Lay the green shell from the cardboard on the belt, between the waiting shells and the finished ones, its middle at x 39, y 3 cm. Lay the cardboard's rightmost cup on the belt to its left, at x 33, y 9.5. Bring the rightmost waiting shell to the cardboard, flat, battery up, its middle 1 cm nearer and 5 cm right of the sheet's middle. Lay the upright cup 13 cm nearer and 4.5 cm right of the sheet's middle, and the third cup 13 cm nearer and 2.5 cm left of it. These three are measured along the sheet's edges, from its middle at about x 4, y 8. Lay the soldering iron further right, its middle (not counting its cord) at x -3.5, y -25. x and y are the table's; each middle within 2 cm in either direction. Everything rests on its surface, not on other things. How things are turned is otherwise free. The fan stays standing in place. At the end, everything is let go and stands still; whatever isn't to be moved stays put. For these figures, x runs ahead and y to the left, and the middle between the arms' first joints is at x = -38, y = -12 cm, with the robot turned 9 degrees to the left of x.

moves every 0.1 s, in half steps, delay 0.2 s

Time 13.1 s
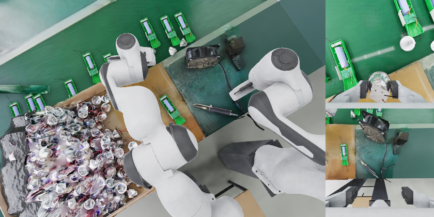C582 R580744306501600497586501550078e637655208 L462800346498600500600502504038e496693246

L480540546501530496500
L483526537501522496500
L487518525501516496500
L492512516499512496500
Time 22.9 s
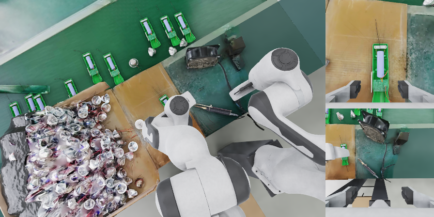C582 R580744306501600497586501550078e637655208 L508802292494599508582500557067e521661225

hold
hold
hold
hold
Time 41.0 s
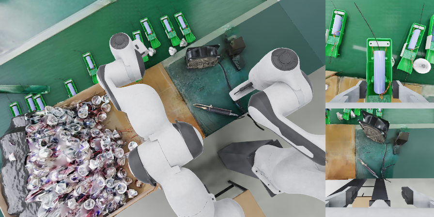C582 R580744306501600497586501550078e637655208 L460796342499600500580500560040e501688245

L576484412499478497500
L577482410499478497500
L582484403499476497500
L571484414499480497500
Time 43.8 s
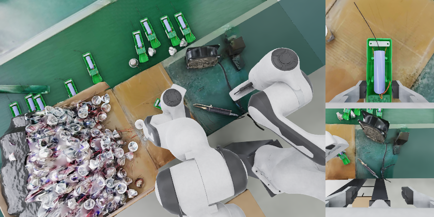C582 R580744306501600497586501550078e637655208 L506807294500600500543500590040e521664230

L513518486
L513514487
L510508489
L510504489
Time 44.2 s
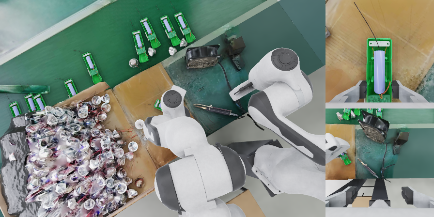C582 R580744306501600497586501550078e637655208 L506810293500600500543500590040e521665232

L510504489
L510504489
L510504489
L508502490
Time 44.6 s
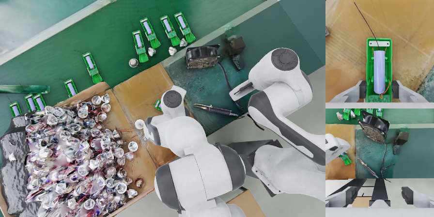C582 R580744306501600497586501550078e637655208 L506810293500600500542500591040e521666232

L504500489
L501500490
L500498494
L499496496
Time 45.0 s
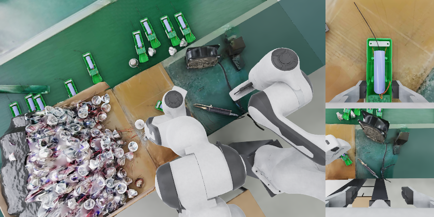C582 R580744306501600497586501550078e637655208 L507811292500600499541501591040e521666233

L500496500
L500494500
L500494500
L500494500
L500494500
L500494500
L500496500
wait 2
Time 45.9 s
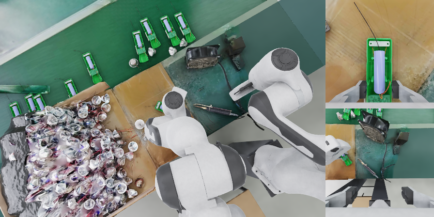C582 R580744306501600497586501550078e637655208 L507811292500600500541500591040e521666232

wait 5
L500504500
L500508500
L500508500500500500514
L500508500500500500514
L499506502500500500511
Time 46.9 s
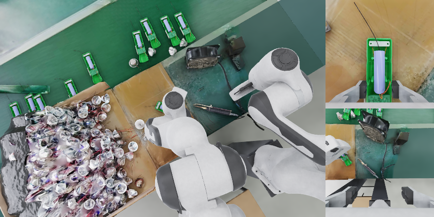C582 R580744306501600497586501550078e637655208 L507811292500600500541500591042e521666232

L499506502
L499506502
L499506502
L499488502
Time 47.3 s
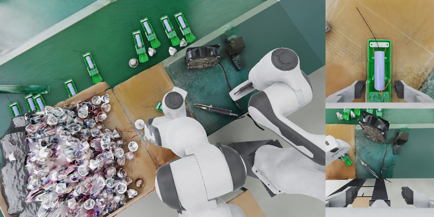C582 R580744306501600497586501550078e637655208 L507811292500600500541500591054e521665231

L499468502
L479442493500510500513
L459418484500522500513
L434424471500532500508
L415440458501538498500
L416462455499538497500
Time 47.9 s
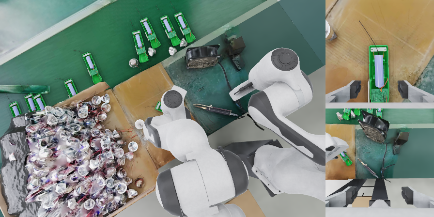C582 R580744306501600497586501550078e637655208 L503804292499600500547500588066e521662227

L417482453499540497500
L419492458499540497500
L427496465499538497500
L429498467499538497500
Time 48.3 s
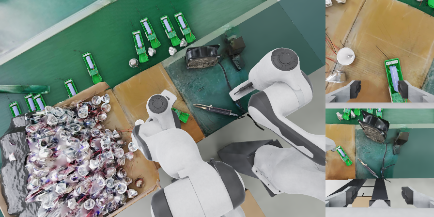C582 R580744306501600497586501550078e637655208 L489799286499600501563500578066e517659220

L436500472499536497500
L443500476499532497500
L449502483499528497500
L461502489499522497500
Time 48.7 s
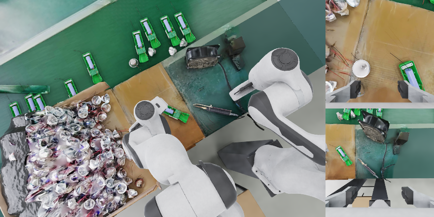C582 R580744306501600497586501550078e637655208 L479799280499600501574500567066e514659218

L468506495499518497500
L473508499499516497500
L474512502499516497500
L475514504499516497500
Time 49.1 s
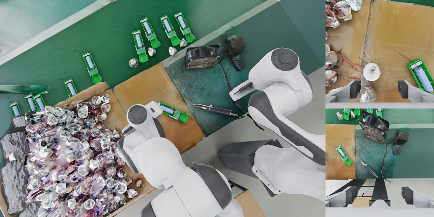C582 R580744306501600497586501550078e637655208 L474799277499600501579501561066e512659217

L473516504499514497500
L473518504499514497500
L473518504499512497500
L478516507499510497500
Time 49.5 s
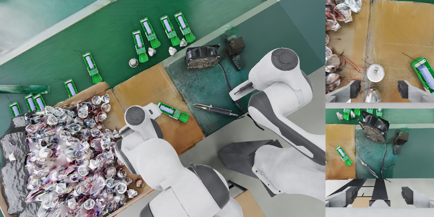C582 R580744306501600497586501550078e637655208 L472800276499600500582501557066e511659217

L482514509501508496500
L486512510501508496500
L488510511501506496500
L488510511
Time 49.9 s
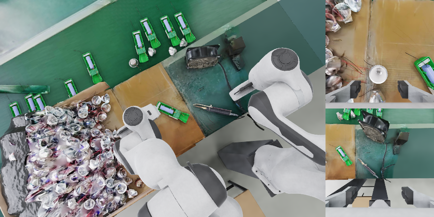C582 R580744306501600497586501550078e637655208 L471801276499600500584501555066e509660217

L490510511
L490510509
L494508506
L497504503
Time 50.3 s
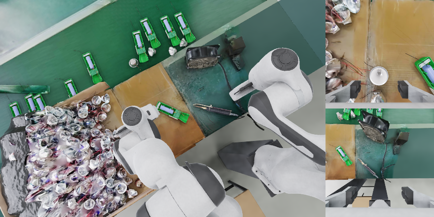C582 R580744306501600497586501550078e637655208 L470801277499600500585500553066e508661217

hold
L504498501
L504496499
L503496499
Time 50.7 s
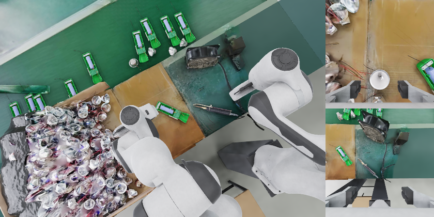C582 R580744306501600497586501550078e637655208 L469802277500600500585499553066e507662218

L501496498
L501496496
L501496496
L501496498
L501496498
L501496498
L501496498
L501496498
L501496498
L501496498
L501496498
hold
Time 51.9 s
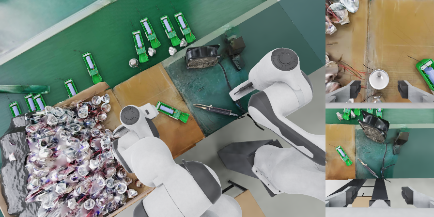C582 R580744306501600497586501550078e637655208 L469802277501600500585499553066e507661218

hold
hold
hold
hold
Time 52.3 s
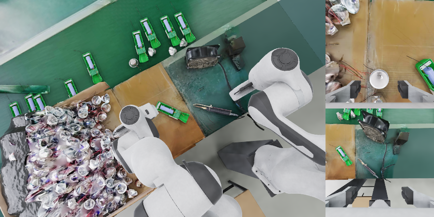C582 R580744306501600497586501550078e637655208 L469802277501600500585499553066e507661218

L503512497
L504520495
L503534497
L503548499
L501554504
L498556506
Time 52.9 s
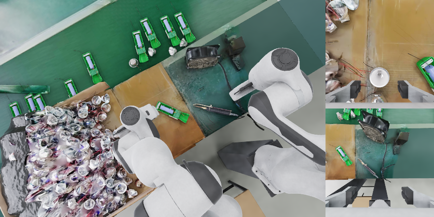C582 R580744306501600497586501550078e637655208 L470804276501600499585500553066e507662219

L497546508
L494534511
L494522513
L491516514
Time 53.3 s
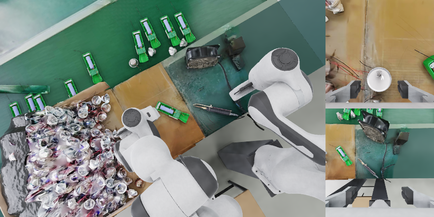C582 R580744306501600497586501550078e637655208 L471808275501600499585499553066e505664221

L490514516
L490514516
L493514515
L494514511
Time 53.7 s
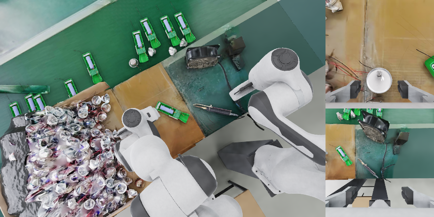C582 R580744306501600497586501550078e637655208 L470808275501600500585499553066e505665222

L496512505499500502495
L499506502499500502495
L500500500499498502493
L502496501500498500493
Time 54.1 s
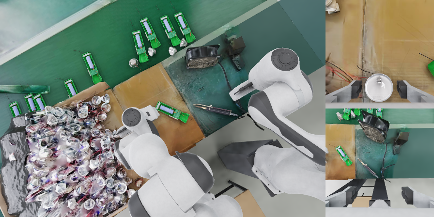C582 R580744306501600497586501550078e637655208 L469811277500600500585500552058e503666223

L502494501500498500495
L501494498500498500493
L503494499500498500493
L503494499500500500493
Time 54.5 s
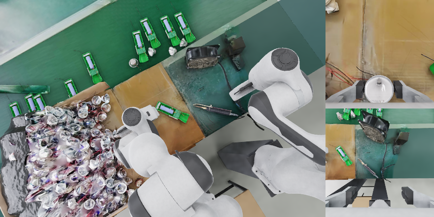C582 R580744306501600497586501550078e637655208 L469811277500600500585500553046e503666224

L503494499500500500493
L503494499500500500495
L503494499500500500495
L503478499500500500506
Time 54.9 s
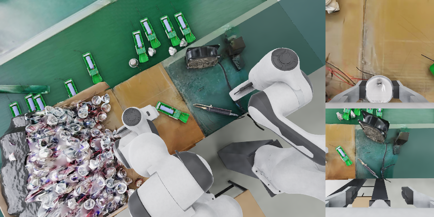C582 R580744306501600497586501550078e637655208 L469811277500600500585500553041e503666224

L503460499
L517436493498514499500
L532414488498526499500
L558420478498538499500
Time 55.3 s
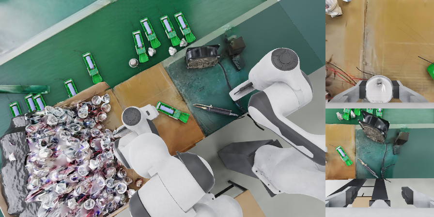C582 R580744306501600497586501550078e637655208 L469808278499600501585500552041e506664222

L577430465499544497500
L569454460499536497500
L574474456499536497500
L578484457499538497500
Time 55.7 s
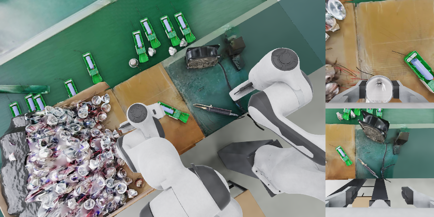C582 R580744306501600497586501550078e637655208 L478797278499600500593501537041e513658215

L568492462499534497500
L573494466501536498500
L579496468503540499500
L567496470503534499500
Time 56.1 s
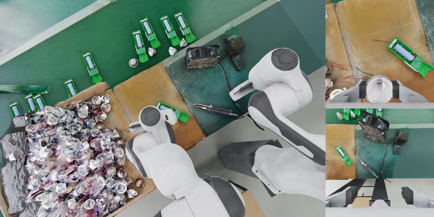C582 R580744306501600497586501550078e637655208 L489795274500600499598500521041e518655211

L576498469503536499500
L582498469503538499500
L570498473503534499500
L577502473503536499500
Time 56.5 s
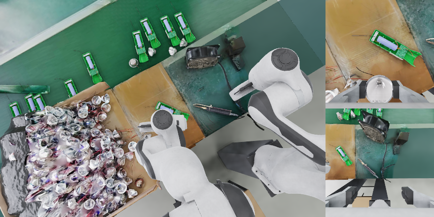C582 R580744306501600497586501550078e637655208 L500796271500600499600500504041e523653209

L577508471503538499500
L566508474503532499500
L557522475503532499500
L543530479503530499500
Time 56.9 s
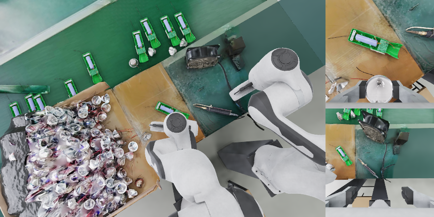C582 R580744306501600497586501550078e637655208 L512797269500600499599500487041e526653208

L536536483503528499500
L530540485501524498500
L522536491499514496500
L515538494499508496500
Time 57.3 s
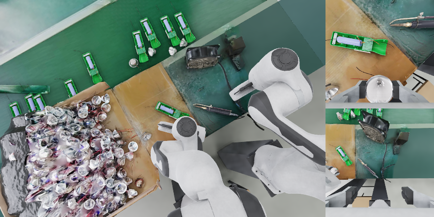C582 R580744306501600497586501550078e637655208 L517799266498600500596502472041e526653209

L508536496
L504536499
L504536501
L502534505
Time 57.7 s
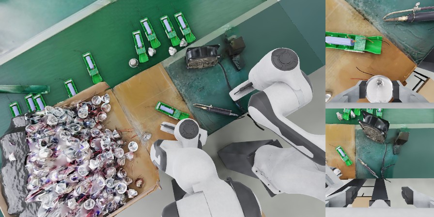C582 R580744306501600497586501550078e637655208 L519803265499600500595501469041e524655213

L502534507
L501532509
L501526509
L502522507
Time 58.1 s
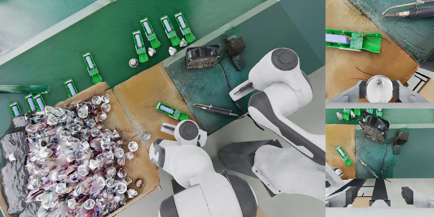C582 R580744306501600497586501550078e637655208 L519806265499600500595501469041e523656216

L500518506
L500514506
L498514506
L500512506
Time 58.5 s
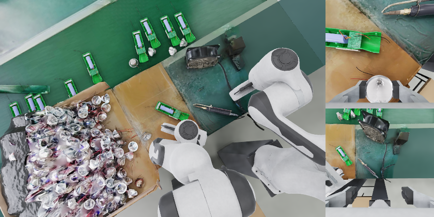C582 R580744306501600497586501550078e637655208 L519807265499600500595501469041e523657218

L500512506
L501510504
L501508503
L499504502
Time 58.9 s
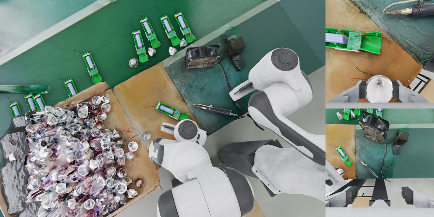C582 R580744306501600497586501550078e637655208 L519808265500600500595500469041e522658219

hold
hold
L498494499
L499496497
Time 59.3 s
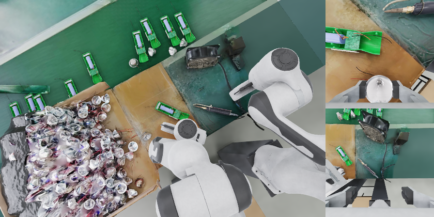C582 R580744306501600497586501550078e637655208 L519809266500600500595500469041e522658221

L499496497
L499496497
L501496498
L501496498
L501496498
L501496498
L501496498
L501496498
L501496498
L501496498
L501496498
L501498496
L501498496
L501500496
hold
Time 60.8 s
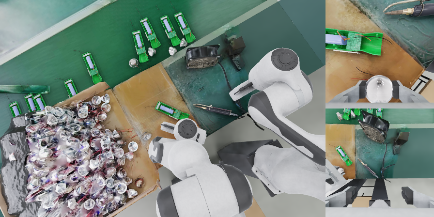C582 R580744306501600497586501550078e637655208 L519808266500600500595500469040e522658220

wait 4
L500504500
L500508500
L500508500500500500517
L500508500500500500517
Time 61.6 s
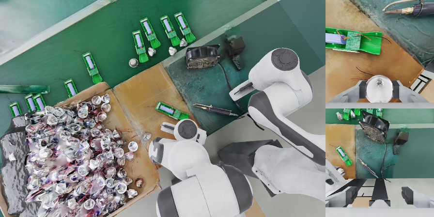C582 R580744306501600497586501550078e637655208 L519808266500600500595500469040e522658220

L500506500500500500512
L500506500
L500506500
L499506502
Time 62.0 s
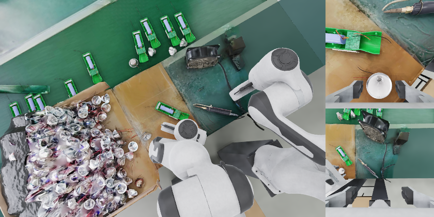C582 R580744306501600497586501550078e637655208 L519809265500600500595500468057e522658220

L499488502
L499470502
L479448499501508498500
L453430495500518500500
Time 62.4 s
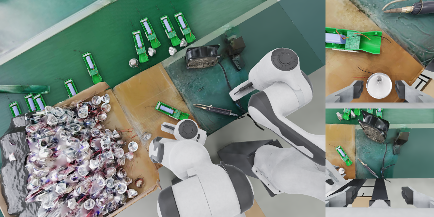C582 R580744306501600497586501550078e637655208 L520808266500600500595500468057e523657218

L420438486499530502500
L398454478499536504500
L408472477499534502500
L413488481498534499500
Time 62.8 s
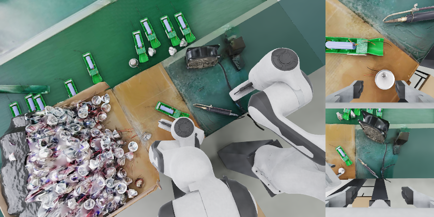C582 R580744306501600497586501550078e637655208 L512800267500600501591500458057e523654211

L417496484496538499500
L425498489496534499500
L421500496497532497500
L424500500499532497500
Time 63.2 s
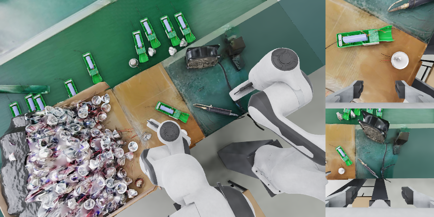C582 R580744306501600497586501550078e637655208 L500799263499600501583501444057e521653207

L430504501499530497500
L440508503497526497500
L454510504498520495500
L462514506498518495500
